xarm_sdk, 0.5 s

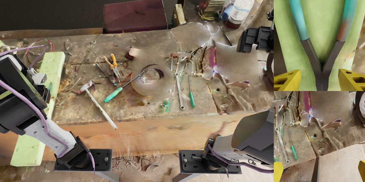R 257 -342 300, 43 -11 -90, -25 -97 0, 94. L 216 442 63, -2 14 -99, 6 -99 -14, 47. Camera -120 -2 710, 51 5 -86, 2 -100 -4
right.set_servo_cartesian([256.6, -341.9, 300.3, 179.7, -26.2, -14.3])
right.set_gripper_position(846)
left.set_servo_cartesian([216.3, 442.4, 63.2, -171.8, 0.6, 3.4])
left.set_gripper_position(420)

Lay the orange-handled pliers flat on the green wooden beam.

right.set_servo_cartesian([256.5, -341.9, 300.6, 179.7, -26.2, -14.2])
right.set_gripper_position(850)
left.set_servo_cartesian([215.5, 440.5, 60.7, -172.5, 0.8, 3.4])
left.set_gripper_position(430)
